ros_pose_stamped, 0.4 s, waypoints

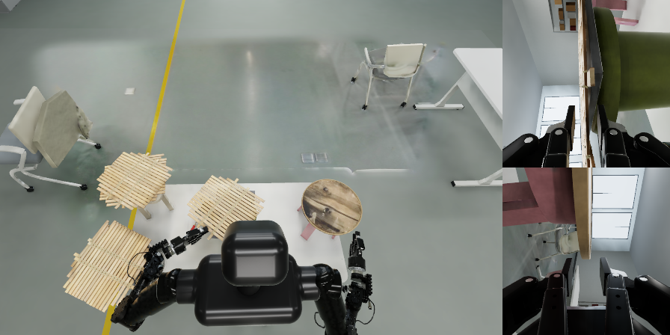R 240 -527 251, 97 -25 -5, 5 -1 100, 31. L 274 196 261, 52 -85 -7, -3 6 -100, 24. Camera -95 5 1431, 52 -3 -85, -2 -100 2
right_pose: {position: {x: 0.2400, y: -0.5275, z: 0.2510}, orientation: {x: 0.573, y: 0.444, z: 0.421, w: 0.545}}
right_gripper: {position: 0.0314}
left_pose: {position: {x: 0.2745, y: 0.1962, z: 0.2611}, orientation: {x: -0.195, y: 0.705, z: -0.656, w: 0.187}}
left_gripper: {position: 0.0242}

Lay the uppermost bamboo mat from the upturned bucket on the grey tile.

right_pose: {position: {x: 0.2401, y: -0.5274, z: 0.2511}, orientation: {x: 0.573, y: 0.444, z: 0.421, w: 0.545}}
right_gripper: {position: 0.0322}
left_pose: {position: {x: 0.2743, y: 0.1965, z: 0.2584}, orientation: {x: -0.198, y: 0.705, z: -0.655, w: 0.185}}
left_gripper: {position: 0.0251}
